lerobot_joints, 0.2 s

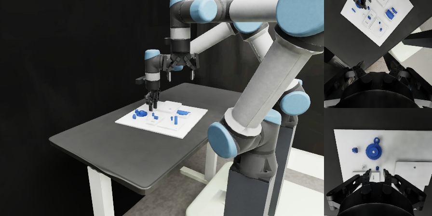R joints -161 -56 88 -122 -90 11, 588 99 59, 0 0 -100, 15 -99 0, 40. L joints -203 -116 117 -89 -90 19, 326 254 288, -4 1 -100, -67 -74 2, 85. Camera -154 1055 527, 54 -76 -37, -81 -58 0
{"right_j1.pos": -160.6, "right_j2.pos": -55.9, "right_j3.pos": 88.0, "right_j4.pos": -122.1, "right_j5.pos": -89.9, "right_j6.pos": 11.0, "right_grip.pos": 47, "left_j1.pos": -203.2, "left_j2.pos": -115.6, "left_j3.pos": 117.0, "left_j4.pos": -89.0, "left_j5.pos": -90.4, "left_j6.pos": 18.8, "left_grip.pos": 100}

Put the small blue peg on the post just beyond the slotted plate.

{"right_j1.pos": -160.6, "right_j2.pos": -55.9, "right_j3.pos": 88.3, "right_j4.pos": -122.4, "right_j5.pos": -89.9, "right_j6.pos": 11.2, "right_grip.pos": 46, "left_j1.pos": -203.2, "left_j2.pos": -115.6, "left_j3.pos": 117.0, "left_j4.pos": -89.0, "left_j5.pos": -90.4, "left_j6.pos": 18.8, "left_grip.pos": 100}
